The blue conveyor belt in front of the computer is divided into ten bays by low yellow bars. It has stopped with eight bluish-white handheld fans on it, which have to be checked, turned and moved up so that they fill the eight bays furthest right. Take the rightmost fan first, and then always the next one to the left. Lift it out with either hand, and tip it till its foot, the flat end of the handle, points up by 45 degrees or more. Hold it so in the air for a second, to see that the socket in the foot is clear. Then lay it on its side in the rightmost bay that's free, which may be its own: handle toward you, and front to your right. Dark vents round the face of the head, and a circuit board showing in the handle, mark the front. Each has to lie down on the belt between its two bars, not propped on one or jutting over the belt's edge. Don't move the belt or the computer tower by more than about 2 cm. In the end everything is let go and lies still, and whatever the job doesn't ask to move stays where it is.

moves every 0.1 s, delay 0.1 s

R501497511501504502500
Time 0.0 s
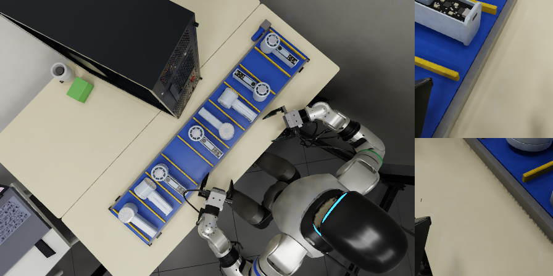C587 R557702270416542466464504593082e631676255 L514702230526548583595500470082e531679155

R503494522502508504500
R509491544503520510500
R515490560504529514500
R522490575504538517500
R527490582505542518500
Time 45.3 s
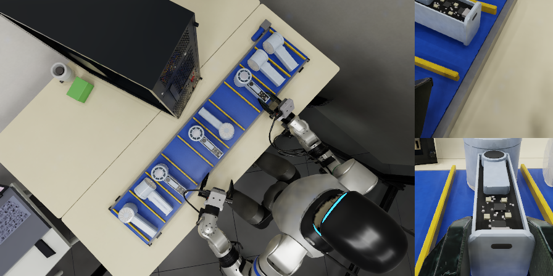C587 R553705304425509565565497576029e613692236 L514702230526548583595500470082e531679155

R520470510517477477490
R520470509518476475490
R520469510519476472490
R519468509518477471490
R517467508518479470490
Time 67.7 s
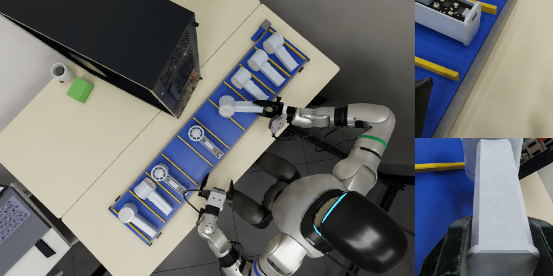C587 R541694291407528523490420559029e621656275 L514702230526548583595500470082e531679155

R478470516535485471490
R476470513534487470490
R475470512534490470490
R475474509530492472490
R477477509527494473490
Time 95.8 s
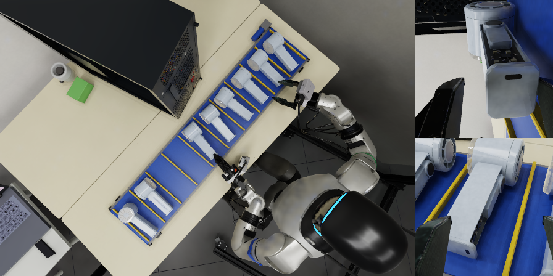C587 R563696306411531534537502593056e629681251 L509704248437508577504600493043e531690175

L510495492502506493530
L500493490502500489530
L487491486506492479517
L478492481509488471500
L469494476513484464500
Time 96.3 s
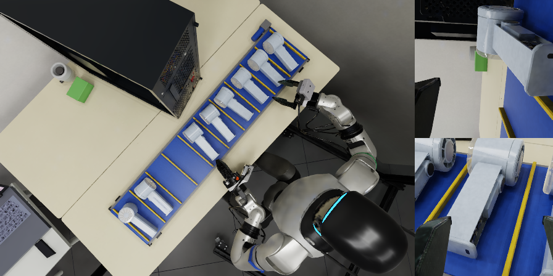C587 R563696306411531534537502593056e629681251 L510700243440511579518598500072e531687167

L465494473517482461500
L461496470521481461500
L459497469524481463500
L455498465529483465500
L453498461532484467500
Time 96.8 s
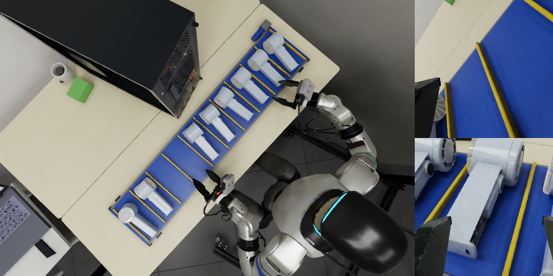C587 R563696306411531534537502593056e629681251 L494698230429527565560571536072e539686159

L449500453535486470500
L448500448538488472500
L454501444536493477500
L461500442534496482500
L475498450524498490500
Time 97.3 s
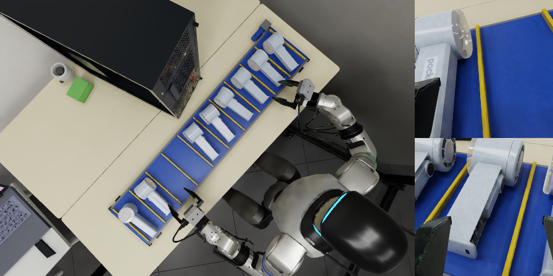C587 R563696306411531534537502593056e629681251 L473700210429525565570517570072e545687157

L484497459515499495500
L494495478507500498500
L497496488504500499500
L500496495503500499500
L500496496
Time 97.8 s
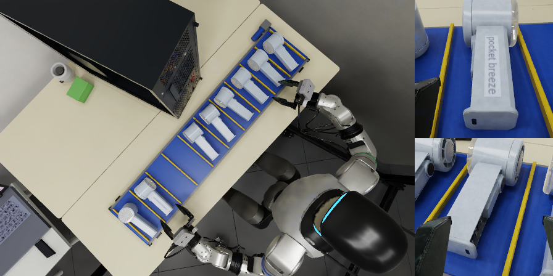C587 R563696306411531534537502593056e629681251 L468700199429520567569501572072e545686156

L500496497
L500496498
L500497499
hold
hold
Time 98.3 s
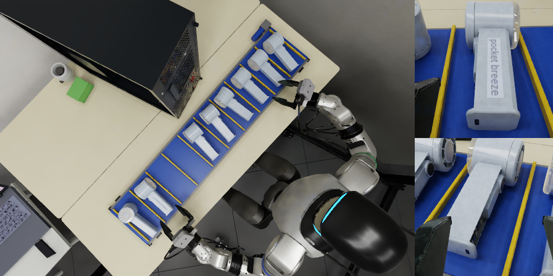C587 R563696306411531534537502593056e629681251 L468699198429519568569499572072e545686156

hold
hold
L498504502500500501500
L496509505
L492517509501500502500
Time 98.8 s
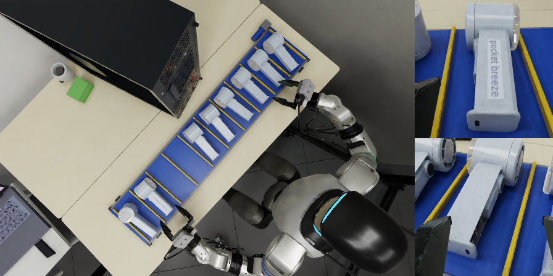C587 R563696306411531534537502593056e629681251 L467699198429518568569499572072e544686156

L491525512
L492524510500500501487
L494521508499500500487
L498513505499501500460
L500508504499501500460
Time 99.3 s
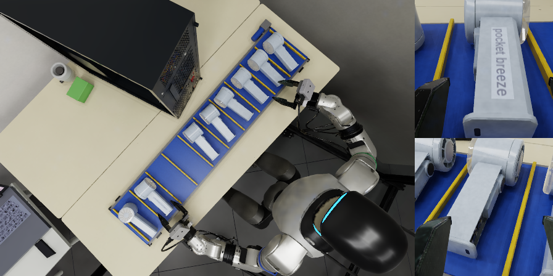C587 R563696306411531534537502593056e629681251 L463706202428516568568499573054e541689162

L502504504500501500469
L501503504500501500479
L501503504500501499479
L501503504500501499479
L502496504
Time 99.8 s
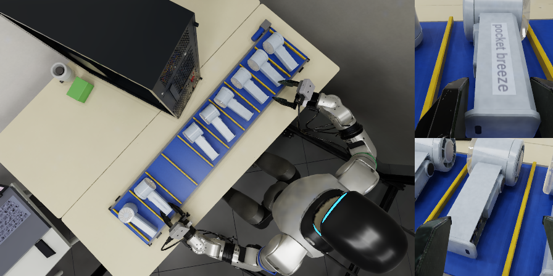C587 R563696306411531534537502593056e629681251 L463707202428515568569499572037e540689162

L503488505499500500490
L508477512491500507490
L511468517482501515490
L515466527473502525490
L519469535469503530490
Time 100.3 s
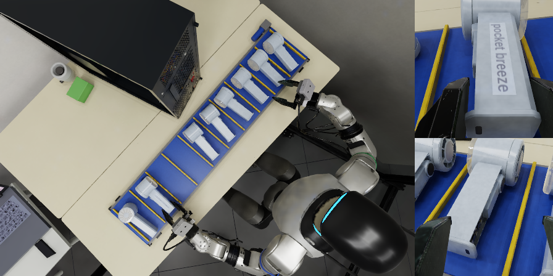C587 R563696306411531534537502593056e629681251 L466702205427520565568515572036e542688160

L523477539467502532490
L524483538466501532490
L530488541467501530490
L535490543468500530490
L535494538468500530490
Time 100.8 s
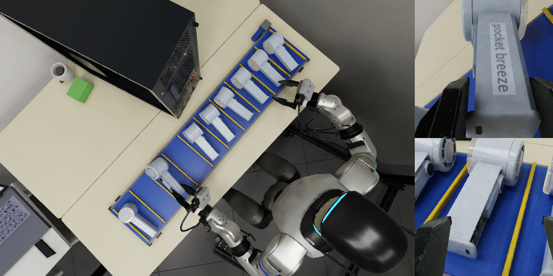C587 R563696306411531534537502593056e629681251 L477696223421520558552572546036e540688160

L532496532467500531490
L526501524469500529490
L521505519470499528490
L514509511478499521490
L510509507485500517490
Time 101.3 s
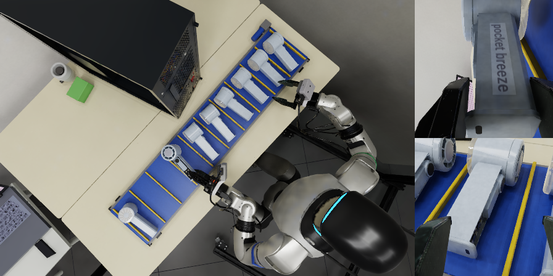C587 R563696306411531534537502593056e629681251 L489698236416514552518598504036e533690171

L505504503493500510490
L502497503498500507490
L501493503501501504490
L500493503501501503490
L500493503501501503490
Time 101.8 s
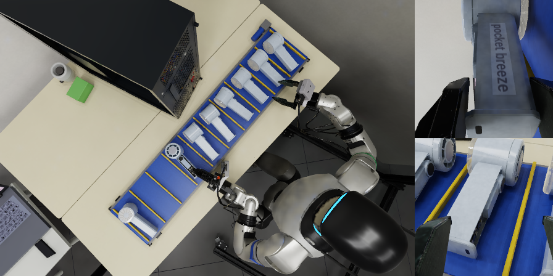C587 R563696306411531534537502593056e629681251 L490702236414512550509599493037e533691174

L500493502501500503490
L500494502
L500496501
L500498501
hold
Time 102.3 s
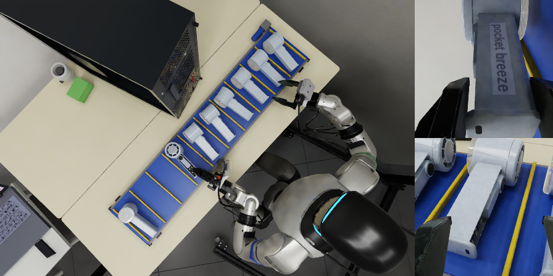C587 R563696306411531534537502593056e629681251 L490700237414509551507600494036e533691174

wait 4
L501503501
L501507503501500499490
L501509502
L499512500
L499510499500500499514
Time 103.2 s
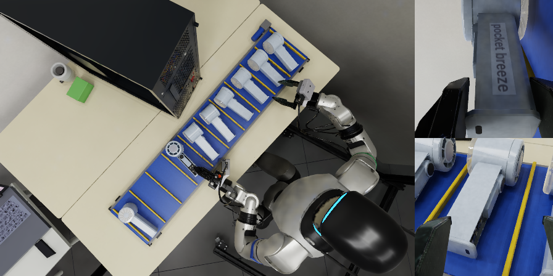C587 R563696306411531534537502593056e629681251 L491702238414508551507600495036e534692175

L499507499500500499514
L504505495500501499511
L509505491
L516504484499503498500
L522504479499504498500
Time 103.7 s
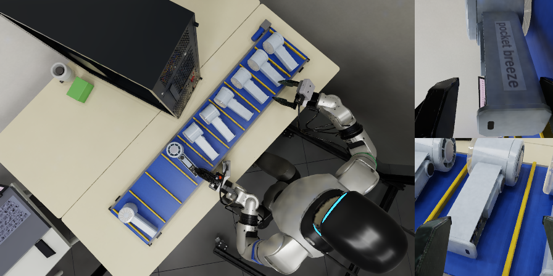C587 R563696306411531534537502593056e629681251 L492703236415507552505600496049e536692173

L521503480499504498500
L517501486500503498500
L510498494503502494509
L505498497506501489509
L502498499513499477505
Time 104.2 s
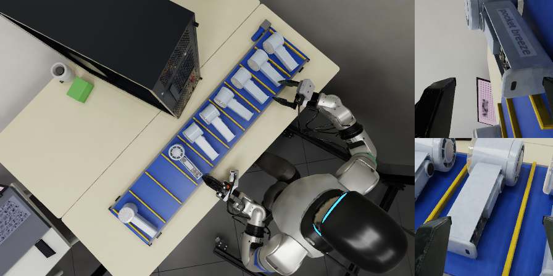C587 R563696306411531534537502593056e629681251 L499702230417508555508600498055e540690165

L501500498517498468500
L500499499524497462500
L501498501528496460500
L501498502532495460500
L500497502534495462500
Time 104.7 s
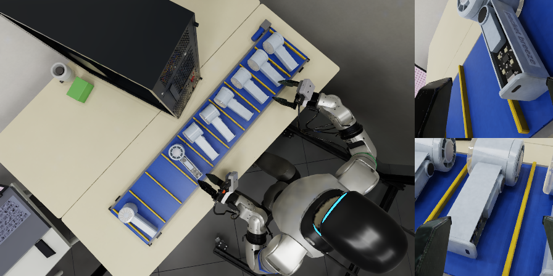C587 R563696306411531534537502593056e629681251 L498700229422528556550581530058e545690164

L500497502537495466500
L499496503539495469500
L499496503540498476500
L499496504540500481500
L500497504532501487500
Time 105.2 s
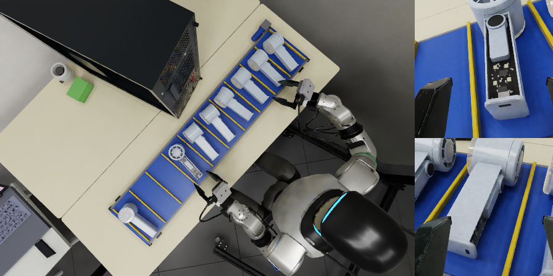C587 R563696306411531534537502593056e629681251 L496698229429528565570525567058e558693168

L499495504526502492500
L502497504514503496500
L504499503508503497500
L505500503504502497500
L506500503503502497500
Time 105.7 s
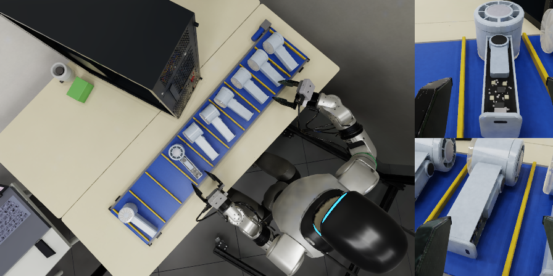C587 R563696306411531534537502593056e629681251 L494697230430516570571503570058e562693170

L506501502503502497500
L506501503502502497500
L505499503502502498500
L503499502
L502500501
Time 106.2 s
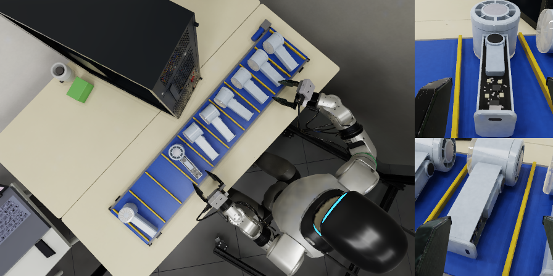C587 R563696306411531534537502593056e629681251 L495697230431516571572500570058e563693169

hold
hold
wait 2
L497504502500501501500
L494509504501502501500
L489518507501503502500
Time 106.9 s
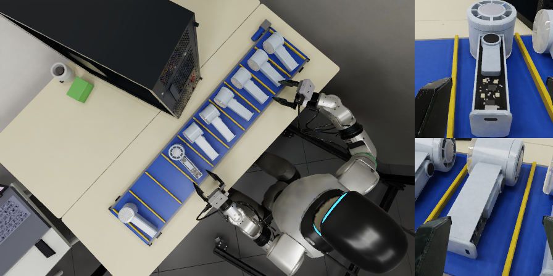C587 R563696306411531534537502593056e629681251 L495698231432515572573499569058e562693170

L486524508501504502500
L487523507500503502487
L489519504500501501487
L493511501499499500463
L496505500499499500470
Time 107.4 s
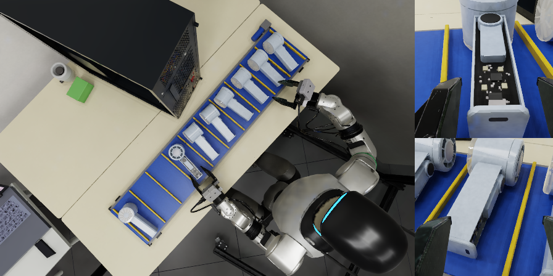C587 R563696306411531534537502593056e629681251 L491706235435513575576499565039e558695172

L498501499499500501483
L498501499499500501487
L498501499500500500487
L498501499499500500487
L498494498498501501490
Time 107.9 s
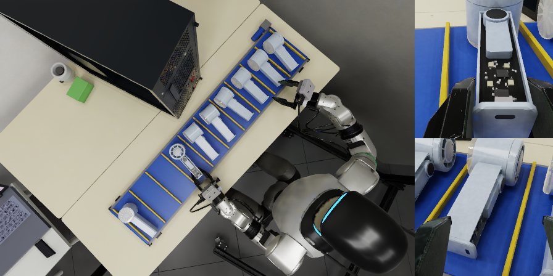C587 R563696306411531534537502593056e629681251 L491706235435513575576499565029e557695172

L498487496497501503490
L494482490489508510490
L490478486483514517490
L487475484476519523490
L486474484473520525490
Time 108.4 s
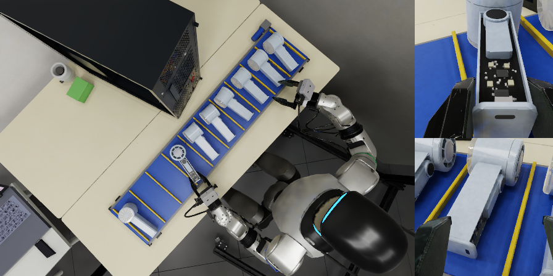C587 R563696306411531534537502593056e629681251 L489703231444520580582519553029e551692165

L486471484472521527490
L486471485472521527490
L487470487471520528490
L488468489471519528490
L490468490470519528490
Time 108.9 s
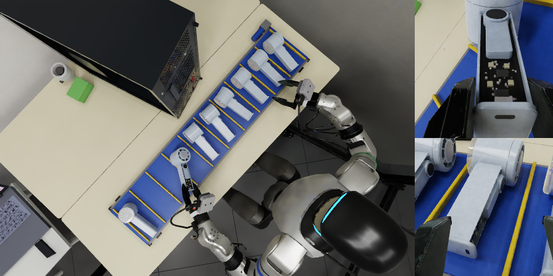C587 R563696306411531534537502593056e629681251 L485694225462541583577564504029e535679154

L491468491470518528490
L494468492470517528490
L495468493469517528490
L497470494470515525490
L498472495471512523490
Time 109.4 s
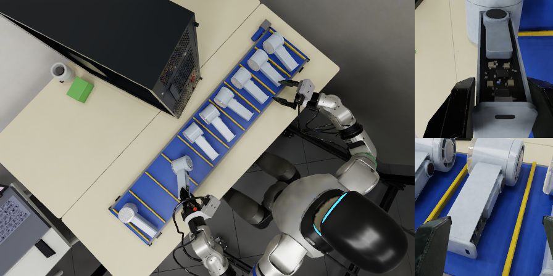C587 R563696306411531534537502593056e629681251 L484684221466566567541574447029e524662151

L499477495478508516490
L497481496484505512490
L495487497493501506490
L495489499498499504490
L494490500501498503490
